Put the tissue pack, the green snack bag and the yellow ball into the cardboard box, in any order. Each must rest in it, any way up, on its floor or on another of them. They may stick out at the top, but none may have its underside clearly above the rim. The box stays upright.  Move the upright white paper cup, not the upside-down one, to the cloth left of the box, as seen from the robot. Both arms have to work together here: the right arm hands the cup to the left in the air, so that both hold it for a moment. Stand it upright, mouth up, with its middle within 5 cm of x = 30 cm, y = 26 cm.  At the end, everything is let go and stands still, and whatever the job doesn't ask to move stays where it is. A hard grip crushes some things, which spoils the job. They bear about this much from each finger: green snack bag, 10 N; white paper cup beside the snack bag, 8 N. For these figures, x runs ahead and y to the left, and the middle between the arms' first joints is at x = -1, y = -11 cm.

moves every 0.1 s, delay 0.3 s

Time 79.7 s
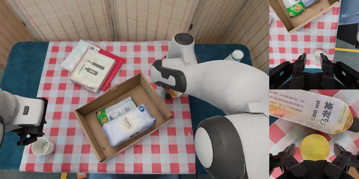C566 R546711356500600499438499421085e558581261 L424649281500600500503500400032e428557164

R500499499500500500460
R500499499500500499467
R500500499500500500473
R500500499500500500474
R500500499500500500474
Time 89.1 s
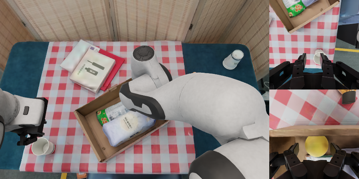C566 R511699336501600502552501415070e550569248 L424649281500600500503500400032e428557164

R498429492497499502500
R497436493496499502500
R496459494496498503500
R495479495496498503500
R495495495496498503500
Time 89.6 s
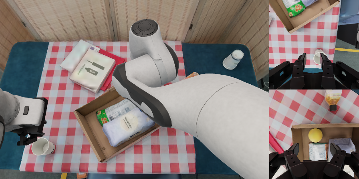C566 R511667335503600503551501414070e551559233 L424649281500600500503500400032e428557164

R495503496495498503500
R495504496495498503500
R494504497496498503500
R495503499497499503500
R496502501498499502500
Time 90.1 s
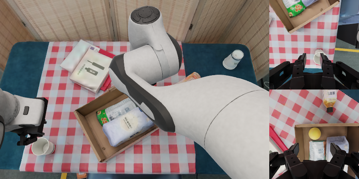C566 R511661335503600503551501414070e551557228 L424649281500600500503500400032e428557164

R497501502
R498500502
hold
hold
hold
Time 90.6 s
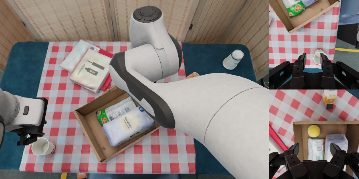C566 R510662334500600500553500415070e552557230 L424649281500600500503500400032e428557164

hold
hold
hold
hold
hold
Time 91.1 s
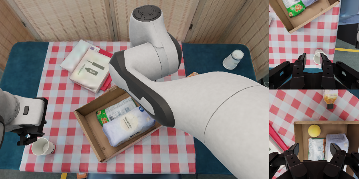C566 R510661334500600500553500415070e552557230 L424649281500600500503500400032e428557164

hold
hold
hold
hold
hold
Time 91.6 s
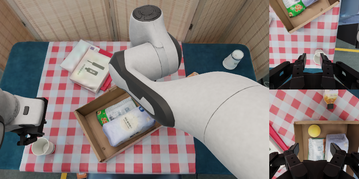C566 R510661334500600500553500415070e552557230 L424649281500600500503500400032e428557164

hold
hold
hold
hold
hold
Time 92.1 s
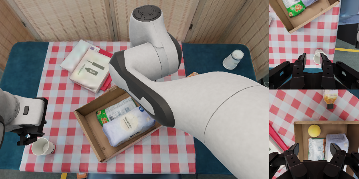C566 R510661334500600500553500415070e552557230 L424649281500600500503500400032e428557164

done
